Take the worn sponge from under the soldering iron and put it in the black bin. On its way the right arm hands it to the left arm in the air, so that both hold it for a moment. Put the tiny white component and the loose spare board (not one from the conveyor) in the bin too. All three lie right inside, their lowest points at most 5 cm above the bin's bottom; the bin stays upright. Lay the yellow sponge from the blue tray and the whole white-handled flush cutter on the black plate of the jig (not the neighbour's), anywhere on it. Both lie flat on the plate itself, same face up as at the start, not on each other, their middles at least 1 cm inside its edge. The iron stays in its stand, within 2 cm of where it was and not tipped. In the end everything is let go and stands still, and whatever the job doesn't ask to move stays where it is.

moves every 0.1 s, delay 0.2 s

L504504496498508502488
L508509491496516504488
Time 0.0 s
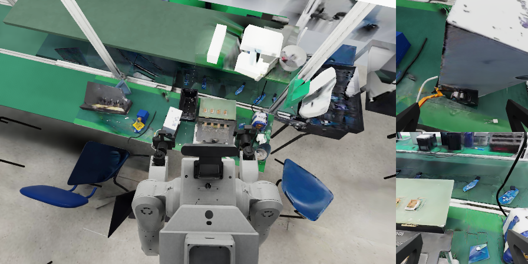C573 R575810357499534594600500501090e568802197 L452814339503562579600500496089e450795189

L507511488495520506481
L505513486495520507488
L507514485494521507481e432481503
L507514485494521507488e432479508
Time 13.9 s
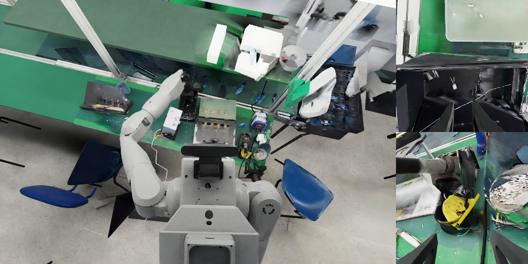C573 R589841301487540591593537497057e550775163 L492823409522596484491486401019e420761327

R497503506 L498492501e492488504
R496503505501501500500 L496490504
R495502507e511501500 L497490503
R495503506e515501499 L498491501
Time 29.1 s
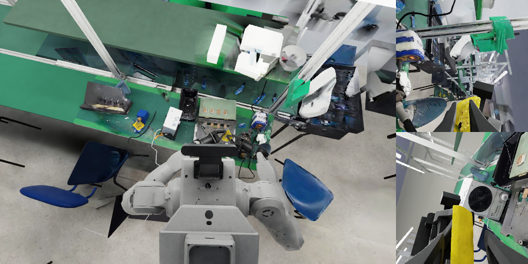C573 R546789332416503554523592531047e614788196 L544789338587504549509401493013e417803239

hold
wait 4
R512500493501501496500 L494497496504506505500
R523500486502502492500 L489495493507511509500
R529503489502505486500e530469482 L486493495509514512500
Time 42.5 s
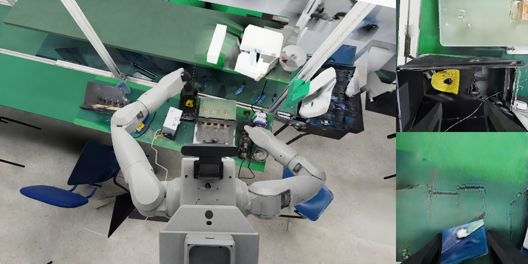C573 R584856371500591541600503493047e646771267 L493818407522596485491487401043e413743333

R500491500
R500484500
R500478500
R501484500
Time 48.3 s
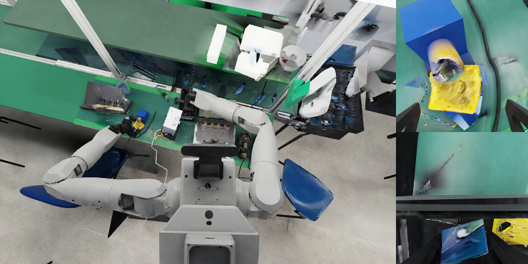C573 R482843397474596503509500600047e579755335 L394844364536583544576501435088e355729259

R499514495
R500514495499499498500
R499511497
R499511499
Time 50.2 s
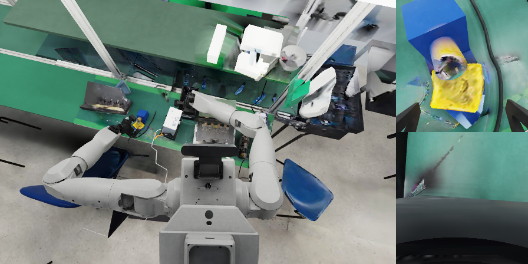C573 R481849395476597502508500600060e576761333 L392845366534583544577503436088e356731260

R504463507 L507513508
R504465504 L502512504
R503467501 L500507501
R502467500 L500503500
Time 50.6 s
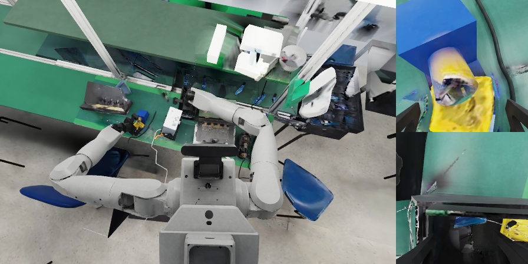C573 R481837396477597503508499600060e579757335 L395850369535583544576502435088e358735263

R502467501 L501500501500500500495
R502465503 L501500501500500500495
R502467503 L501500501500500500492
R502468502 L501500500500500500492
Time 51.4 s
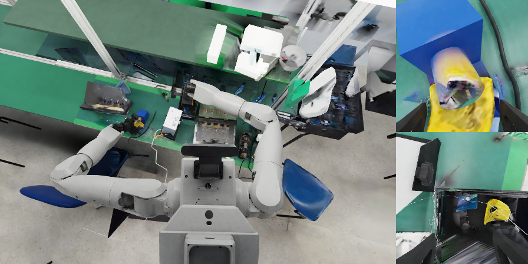C573 R481815397476597503508498600060e585746339 L395851370535583545576503436073e358736264

R502500500 L499492496500500500492
R502500500 L499486492500500500492
L499487493500500500492
L495488493500499500494
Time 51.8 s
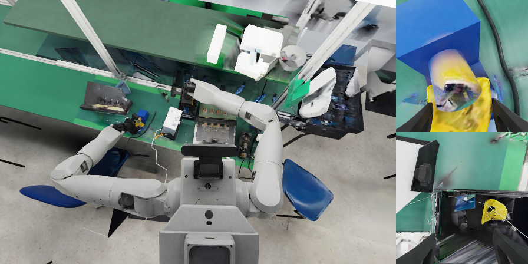C573 R481814397476597504508498600060e585746339 L396850369535582545576502435060e358736263

L494490493
L495490493
L497492494
Re501493503 L497493495
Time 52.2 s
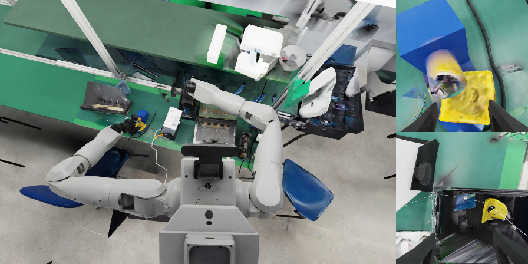C573 R481814397476597503508499600060e585746339 L396846367536582545576502435052e356732261

Re501492503 L497493494
L497493494
R499497503 L497495495
R499498502 L497497497
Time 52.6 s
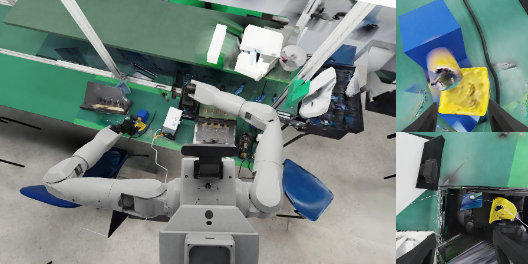C573 R482817395477597501508501600060e586745339 L396843365536582545576502435052e355729259

L498499498
hold
hold
hold
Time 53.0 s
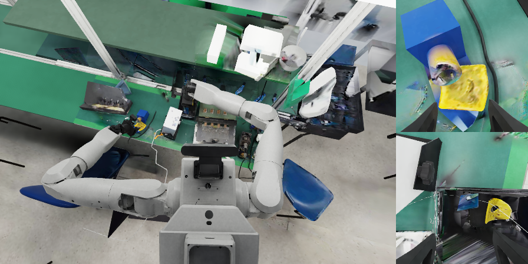C573 R481815396476597502508500600060e586745339 L395842364536582545576502435052e355728258

hold
hold
hold
hold
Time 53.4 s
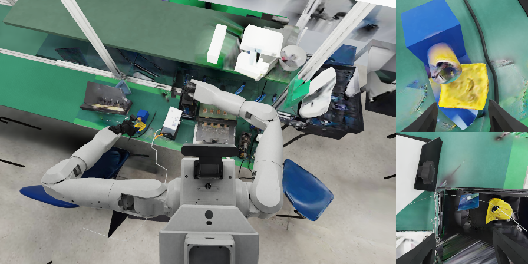C573 R481815396476597502508500600060e586745339 L395842364536582545576502435052e355728258

hold
L502505502501499501515
L504509504501499501515
L506510504500499501508
L505507502
L505507502500499500515
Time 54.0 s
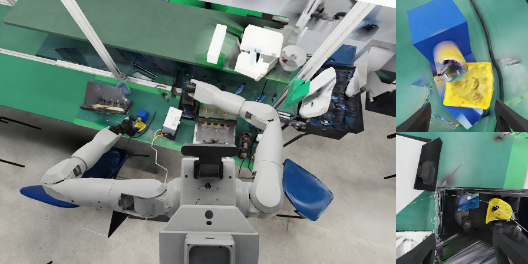C573 R481815396476597502508500600060e586745339 L394843365533582547577505437066e355728258

L503507502501499501515
L503508503501499501509
L505509502
L504508502500499500500
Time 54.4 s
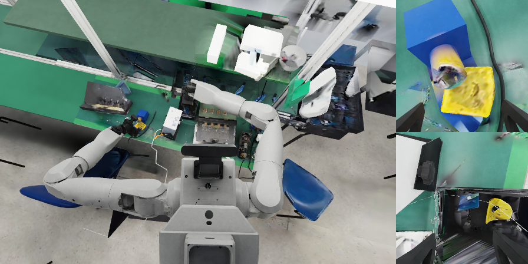C573 R481815396476597502508500600060e586745339 L395845366532582548578506438080e356730259

L502505502
L501503501
L500502501
hold
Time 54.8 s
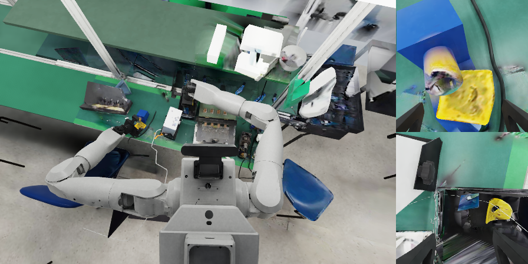C573 R481815396476597502508500600060e586745339 L397847366531582548579506439081e356732260

hold
hold
hold
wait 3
L502502501
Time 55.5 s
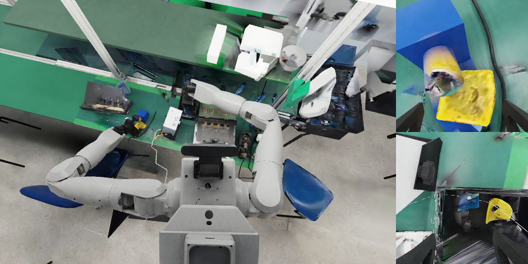C573 R481815396476597502508500600060e586745339 L397847367531582548579506439081e356732260

L504504503
L505504503
L505504503
L503505503
L502504503
L502505502
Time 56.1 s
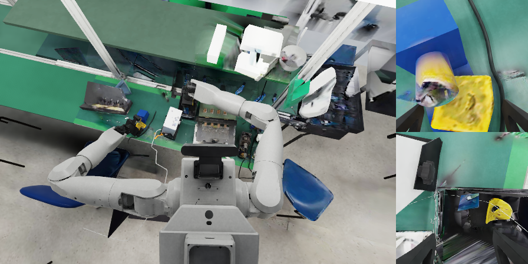C573 R481815396476597502508500600060e586745339 L398849368532582548579506439081e357734261

L502506501
L500505501
L500506500
L500506500
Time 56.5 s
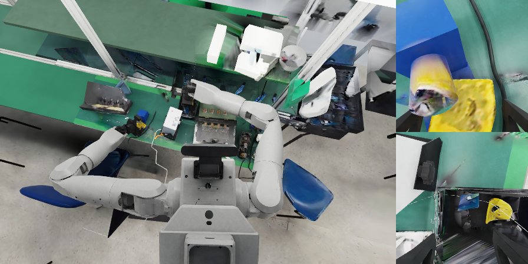C573 R481815396476597502508500600060e586745339 L399851368532582548579506439081e358736262

L500507500
L500506499
L500500500
hold
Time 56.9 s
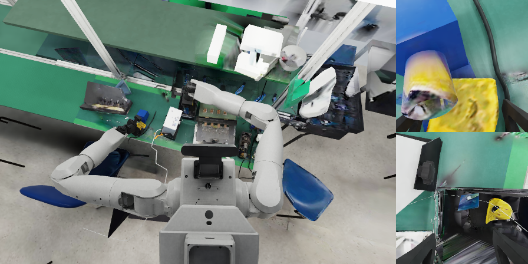C573 R481815396476597502508500600060e586745339 L399852368531582548579506439081e358737263

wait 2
L501500500500500500495
L501500500500500500495
L501501500500500500492
L501500500500500500492
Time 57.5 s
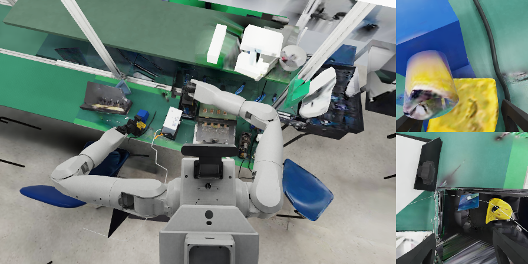C573 R481815396476597502508500600060e586745339 L399852368531582548579506439077e358737263

L501500500500500500492
L501500499500500500492
L500500499500500499492
L500501499500500500492
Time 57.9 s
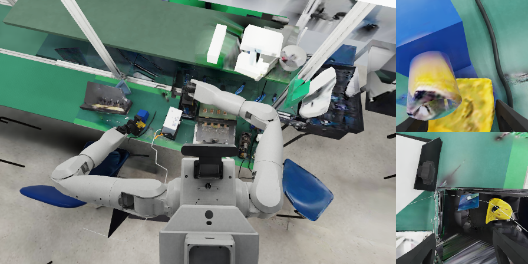C573 R481815396476597502508500600060e586745339 L398852369530582549579507440064e358737263

L500501499500500500495
L500501499500500500495
L500497498500500500506
L500493497
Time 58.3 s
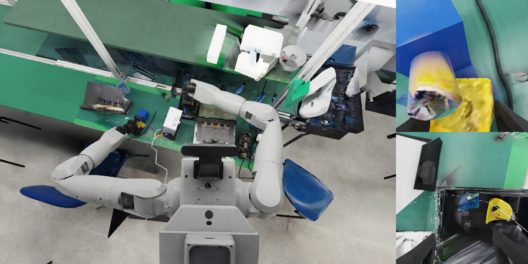C573 R481815396476597502508500600060e586745339 L398852369531582549579506440064e358737263

L498486493
L498481490
L491477488
L489477485
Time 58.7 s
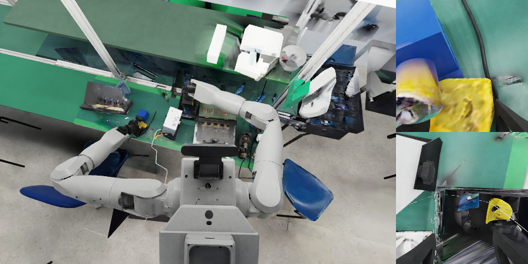C573 R481815396476597502508500600060e586745339 L402850367533581548578505438064e357735262

L492485491
L495493498
L497497503
L499498503
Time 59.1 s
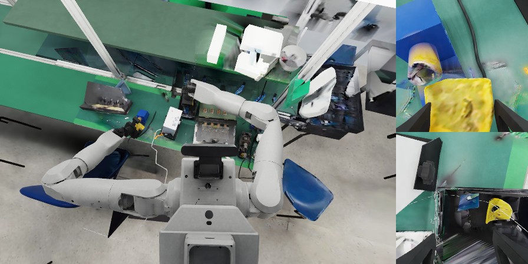C573 R481815396476597502508500600060e586745339 L399844362532582548579505438064e355728257

L499498503
L499498503
L499498502
L500498502
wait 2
R512497496500503503500 L502491491
R524493493501505505500 L505482482
R537491491501507506500 L511476475
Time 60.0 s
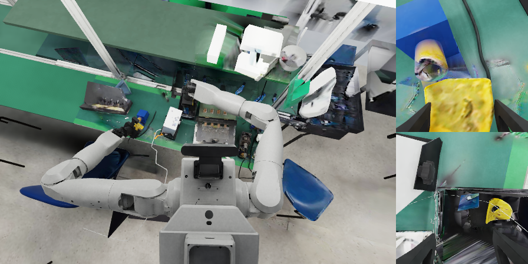C573 R481815396475597502508500600060e587744339 L398843362531582549579506439064e355727257

R544493494501508505500 L503476472
R542493492501508505500 L506479472
R540492491501508506500 L512480473
R537493488501507506500 L521483474499502500500
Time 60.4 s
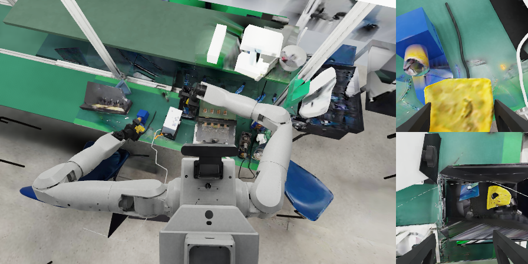C573 R492811393468594507517498598060e602744335 L402835354532581549579506439064e353719252

R538495487501507506500 L524486476
R539497487500508506500e543496476 L525489477
R539496487500508506500e543490476 L526489477499501500500
R539493489501507505500 L527489477
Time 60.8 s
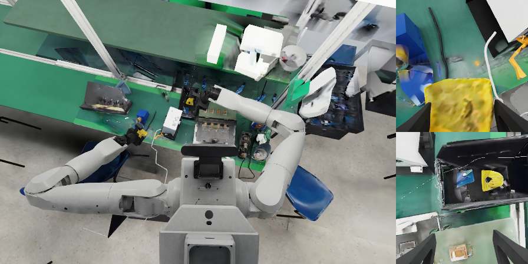C573 R505807389460591513527498596060e619745326 L410828345532581549578506438064e352712247

R537486495503507506500 L527489477499502500500
R537491491502508506500 L527490477
R539496487501508506500e537490469 L527490477
R539501483500508505500e536487468 L527490478500502500500
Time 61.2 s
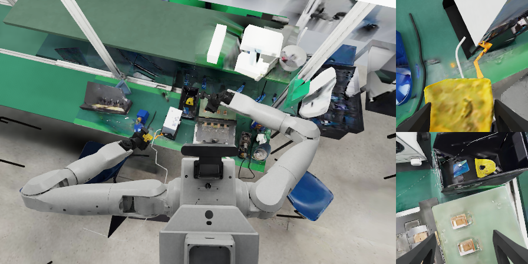C573 R519802386454586521537497593060e634743315 L421824337533581548577506437064e352709245

R540496488501508504500 L528490479
R538490493503509504500 L529491481499502501500
R538493490503509505500 L531491482
R538497486503509504500 L534492485500502500500
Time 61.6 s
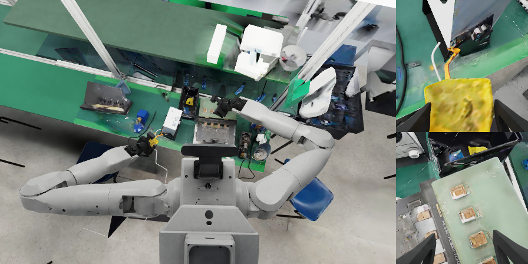C573 R532801380450583527547499588060e647740303 L432820329533581547577506436064e352708244

R539503483501510503500 L535493486
R538501484501510503500 L538495488499502499500
R537497487503510504500 L540495491499503498500
R538498487503510504500 L539497495500503499500
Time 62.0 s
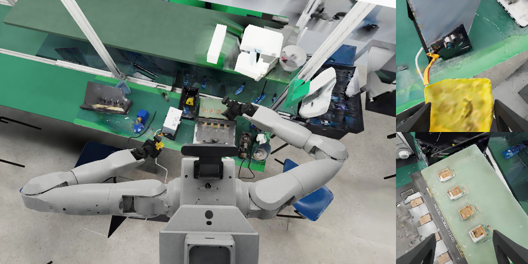C573 R546799375450578537558499582060e657737289 L442817323532582547576508435064e352711246

R539498486502510503500 L540497498
R539499485502509503500 L541498500
R538497486502509503500 L542498502499503498500
R537498487502510503500 L541499505500503498500
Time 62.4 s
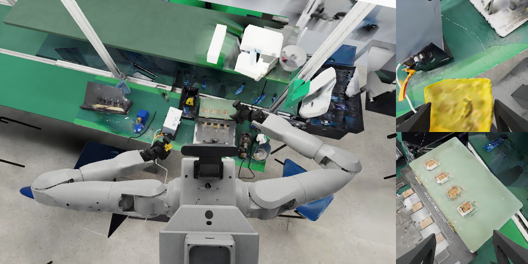C573 R559798370451573547568499573060e664732274 L456817321533582546575508434064e353721251

R535498487502509503500 L539499507e513545515
R521499491501505502500 L540499507500502499500e516548514
R510501496 L541503504e519552515
L545508500497502499500e523553518
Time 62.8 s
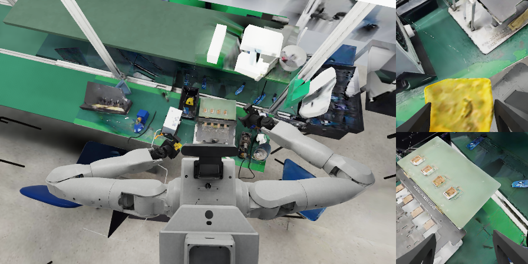C573 R574796366454569556577500564060e669725262 L470815325534581547573508432064e358737259

R498501499 L548505503498503498500e525551522
R498501499 L541502513
R498501499 L537501516
L535499520
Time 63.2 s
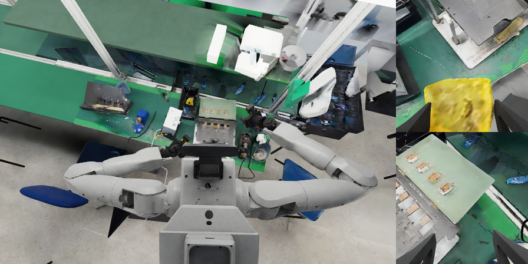C573 R574796366455569556577499564060e669724260 L484818324535583543572506430063e365752265

L533500522500501499500
L531500524e525522530
L529500527e524517532
L527498530
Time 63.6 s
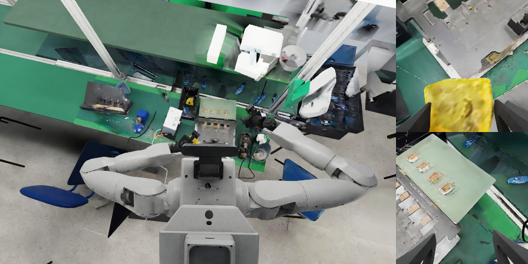C573 R574796366454569556577500564060e669724260 L497819331536583542571505430063e375765273

L527499529
L527501526
L524501523e520504530
L518500518e513496528
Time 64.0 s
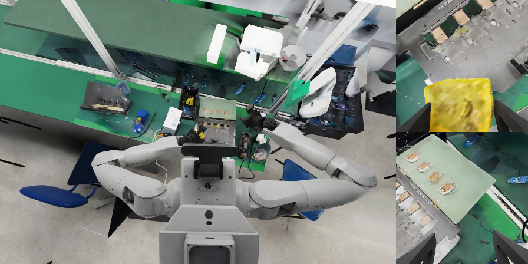C573 R574796366454569556577500564060e669724260 L507820341536583543571505430063e384771283

L512502516
L507506514
L505509510
L504507504e501492513
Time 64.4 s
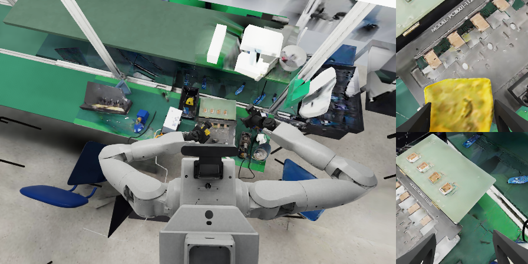C573 R574796366454569556577500564060e669724260 L513821347536583542570505429063e390772292

L504506501e499489514
L501502505
L498501510
L498506505
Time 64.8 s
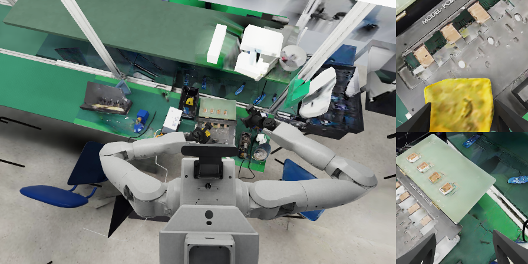C573 R574796365454569556577500564060e669724260 L515826346536584541570504429063e391771295

L499507502e499494506
L500507500e499492508
L500501503
L500499504
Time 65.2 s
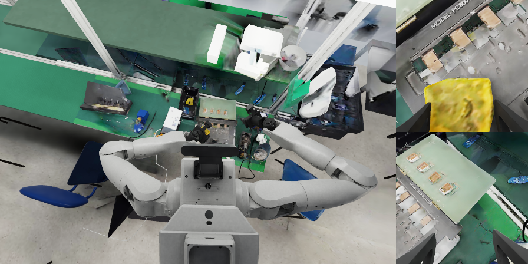C573 R574796365454569556577500564060e669724260 L514827348536583543571506430063e391770296

L500499502501500500520
L500500501501500500520
L500500501500500500512
hold
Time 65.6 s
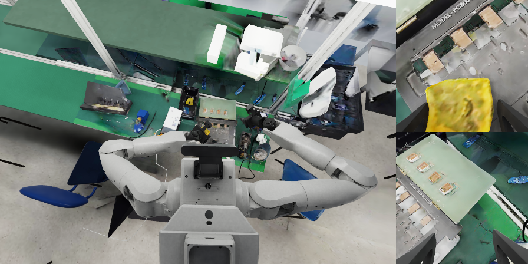C573 R574796365454569556577500564060e669724260 L514827349535583543571507430075e391768297

hold
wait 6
L501487500500504500500
L501475500500508500500
L502467498501512500500
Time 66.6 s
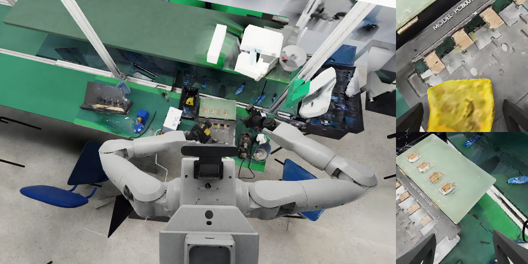C573 R574796365454569556577500564060e669724260 L514827349536583543570506429082e390768298

L503465496502514500500
L506478489502516501495e492470519
L512489481501518501495e497474521
L517496474500521501492e502480520
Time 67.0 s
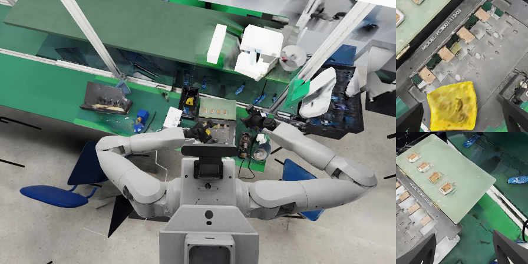C573 R574796365454569556577500564060e669724260 L518816346544582536557506418081e389762302

L519493478502520500492
L519495480502518500492
L521496476501519500492
L521498472501520501492
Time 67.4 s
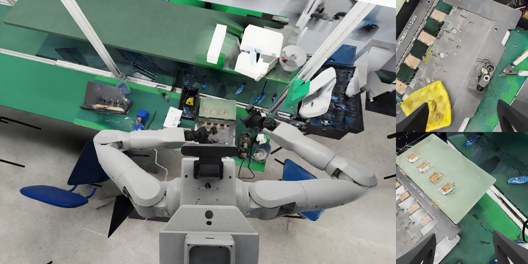C573 R574796365454569556577500564060e669724260 L522816336551583523533506406069e389754309

L520497475501519501492
L521496476501519500492e516502514
L521496476501519500492e517505512
L521504474500518501492
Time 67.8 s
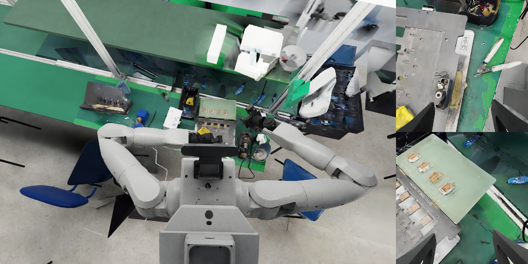C573 R574796365454569556577500564060e669724260 L530816325554584508505506400056e394751316

L521509470499519501492
L522514481501516500492e523513510
L521518489502512499494e521522501
L517528493501506499500
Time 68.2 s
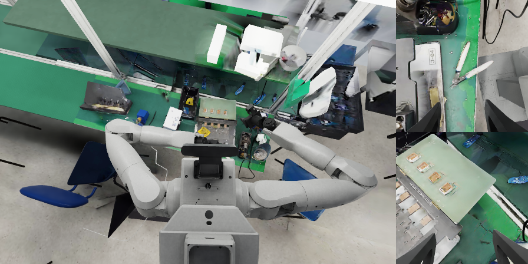C573 R574796365454569556577500564060e669724260 L537819313552585493478505403043e402752322

L510538487497503501500
L511534495e511533483
L511532501e509537478
L507523498e505531478
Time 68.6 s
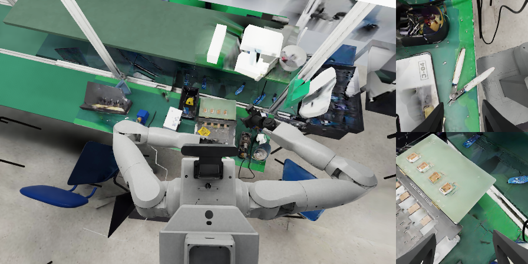C573 R574796365454569556577500564060e669724260 L542829311552585490470507405039e408759321

L504526492
L505522493
L507519497e507521484
L504513501e504521482
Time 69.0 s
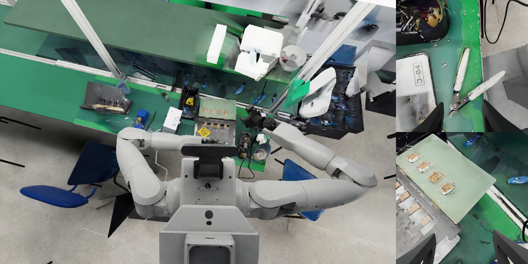C573 R574796365454569556577500564060e669724260 L545839311552585490470506405039e410769315

L503512497
L500515491
L502512496
L504508499e504515486
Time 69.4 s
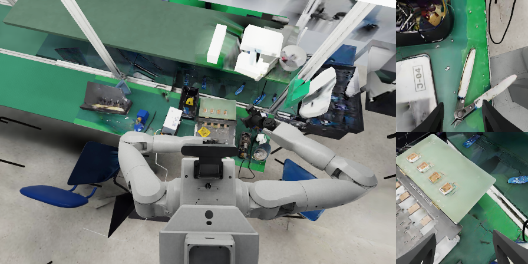C573 R574796365454569556577500564060e669724260 L547843313552585491470508405039e412775311

L504506500e503516484
L503509496
L501512492
L501508496
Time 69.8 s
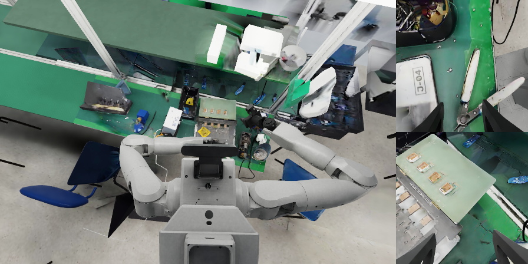C573 R574796365454569556577500564060e669724260 L548845314553584492471509405039e413778308

L501508496e502509491
L501508496e502509491
L501508495
L500507495
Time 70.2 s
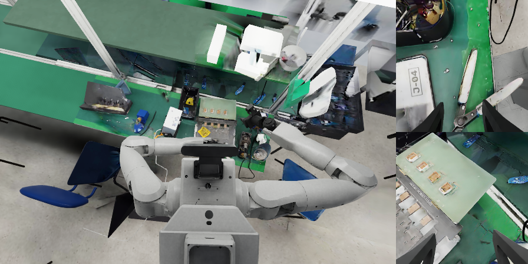C573 R574796365454569556577500564060e669724260 L548846314553585491470508405039e414780306

L500507495
L499507495
L500506496
L500506496
L502508493498497501500
L503509490498495501500
L505510487498495500500
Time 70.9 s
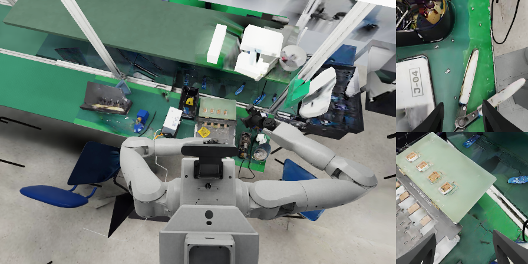C573 R574796365454569556577500564060e669724260 L549846314553585492472509405039e414781305

L504512485497496500500
L504514483496497500500e505514483
L504515481495498500500
L503515480495499500500
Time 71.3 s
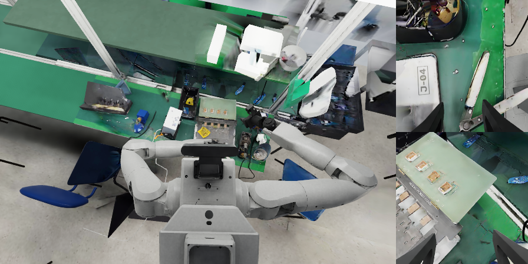C573 R574796365454569556577500564060e669724260 L550847316553585499479512403039e414784302

L502512479494501501500
L502509479494502501500
L502508479494502500500
L501508480495502500500
